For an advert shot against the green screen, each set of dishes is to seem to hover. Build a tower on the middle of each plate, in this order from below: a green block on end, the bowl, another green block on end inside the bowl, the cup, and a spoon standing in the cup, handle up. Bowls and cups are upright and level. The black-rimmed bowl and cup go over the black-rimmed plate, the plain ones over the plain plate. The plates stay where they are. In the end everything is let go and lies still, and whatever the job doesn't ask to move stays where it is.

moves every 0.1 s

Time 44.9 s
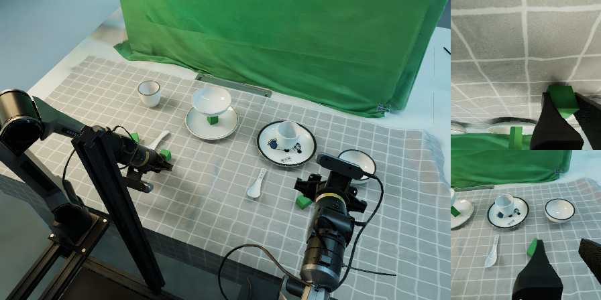C552 R561665354527557577593507463048 L451714403521586546409500542028

L501466501506498497490
L502455506505491489490
L505447509504484481490
L508451511502480474490
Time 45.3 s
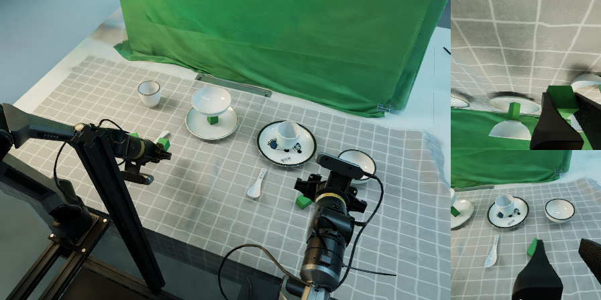C552 R561665354527557577593507463048 L453701404527581552406511533028

L509457513500478470490
L509463514498477468490
L512463514497477466490
L515462514497479465490
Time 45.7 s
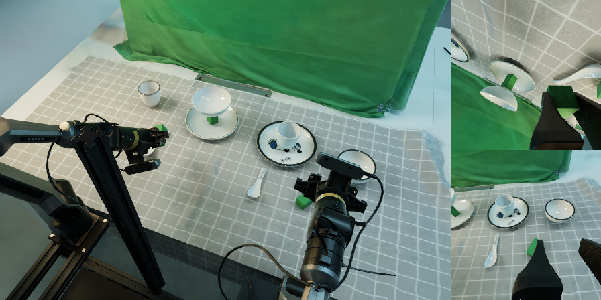C552 R561665354527557577593507463048 L454692408537572558409541506028

L515461514496480464490
L515460514495482464490
L516459514494482464490
L517461515492483464490
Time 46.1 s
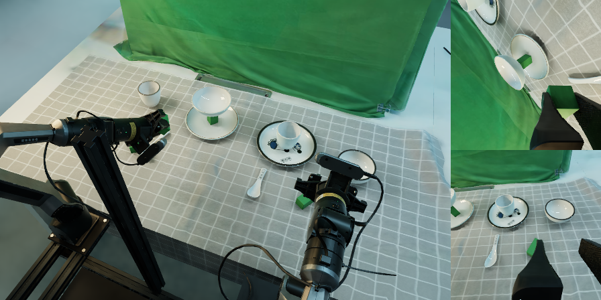C552 R561665354527557577593507463048 L459683412548562563431571483028

L518463517489483465490
L520469520486484466490
L523476523484484467490
L525485526480484468490
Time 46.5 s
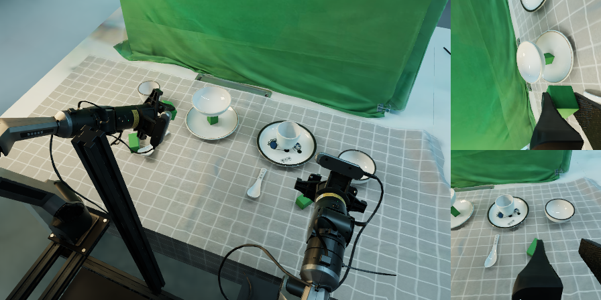C552 R561665354527557577593507463048 L465675419555554563464584460028

L527489527478485469490
L528490528477485469490
L528490529476486469490
L528490529475487470490
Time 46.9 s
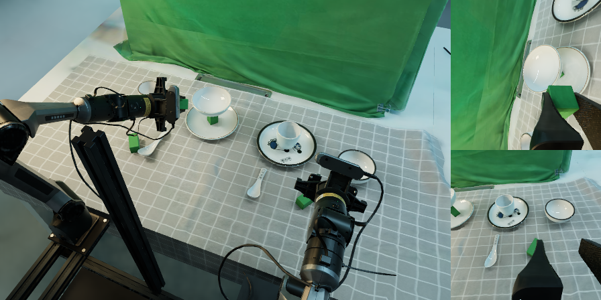C552 R561665354527557577593507463048 L472675427560553560495578437028

L528490529474488471490
L528490528473489472490
L527491528473490473490
L527491528472490473490
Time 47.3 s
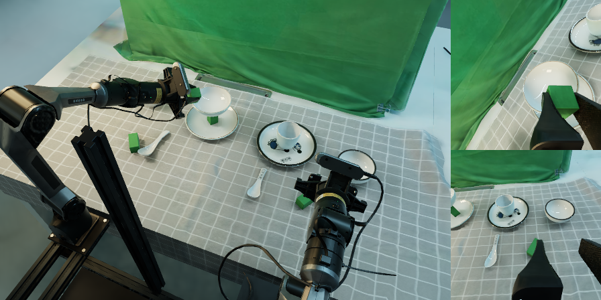C552 R561665354527557577593507463048 L481674437567551554525552418028

L527491528472491474490
L526493526473491477490
L524497524474493479490
L518506518480495485490
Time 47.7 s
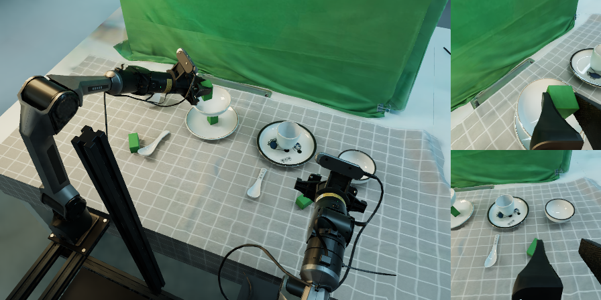C552 R561665354527557577593507463048 L490675446575550544544512411028

L512514513486497490490
L507515507493499495490
L505512504497499497490
L504502503
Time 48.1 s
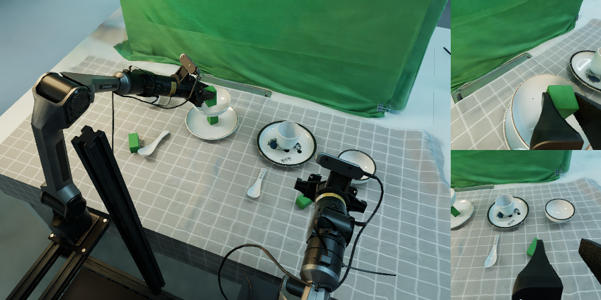C552 R561665354527557577593507463048 L492682449576551540547501411028

L503497502
L502495502
L501494501
L501494501
